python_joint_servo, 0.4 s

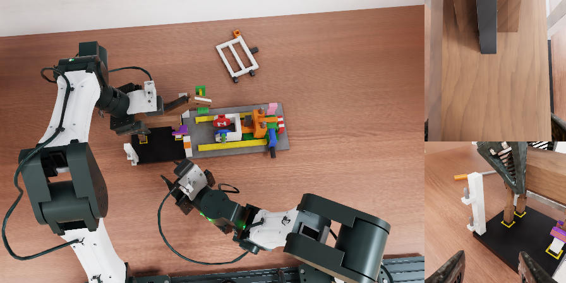R joints 61 109 34 60 17 5, 259 129 113, 69 67 -26, 70 -72 -1, 40. L joints 2 121 97 -69 29 93, 400 187 112, -1 -49 -87, -100 0 1, 63. Camera 49 61 910, 33 -4 -94, -8 -100 1
right.servo_j([1.064, 1.909, 0.599, 1.046, 0.294, 0.089])
right.gripper.move(0.040)
left.servo_j([0.042, 2.103, 1.700, -1.199, 0.502, 1.628])
left.gripper.move(0.063)

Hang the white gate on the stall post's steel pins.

left.servo_j([0.043, 2.099, 1.708, -1.195, 0.521, 1.610])
left.gripper.move(0.062)
